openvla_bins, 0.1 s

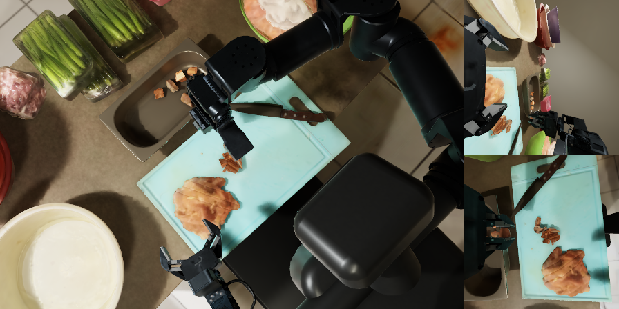R -51 -80 924, -3 13 99, -81 58 -10, 23. L -120 173 857, -53 -76 37, 84 -54 10, 107. Camera 1012, 0 -16 -99

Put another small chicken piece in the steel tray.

124 126 129 128 126 125 46 128 128 128 128 128 128 255
